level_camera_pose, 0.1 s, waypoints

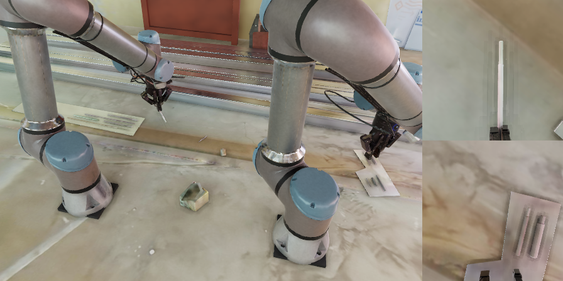R 537 721 763, 0 100 -1, 97 0 25, 24. L -225 755 1092, 1 100 0, -91 0 -41, 4. Camera 795, 0 65 76, 100 0 0
R634680441500600499597500525024 L444689523501600500409500459004

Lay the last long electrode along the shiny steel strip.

L413690533500600500428500431000
